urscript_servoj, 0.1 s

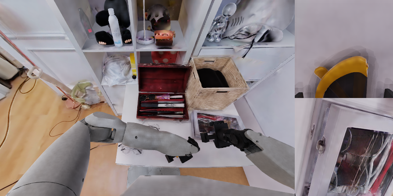R joints 30 -63 7 136 45 -36 65, 325 -302 177, 34 -2 -94, 93 14 33, 80. L joints 49 13 -107 -100 -66 -54 65, 245 -140 16, 0 1 -100, 91 42 1, 64. Torso joints -248. Base. Head 0 58. Camera 160 60 804, 53 0 -85, 0 -100 0
servoj([0.5182, -1.0956, 0.1195, 2.3703, 0.7816, -0.6310, 1.1294]) # right
rq_move(29) # right
servoj([0.8621, 0.2354, -1.8688, -1.7407, -1.1562, -0.9372, 1.1333]) # left
rq_move(75) # left
set_torso([-0.248])
set_base([0.000, 0.000, 0.0000])
set_head([0.0000, 1.0048])

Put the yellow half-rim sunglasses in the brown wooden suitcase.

rq_move(30) # right
servoj([0.8617, 0.2344, -1.8688, -1.7393, -1.1569, -0.9372, 1.1317]) # left
rq_move(88) # left
set_base([0.000, 0.000, -0.0001])
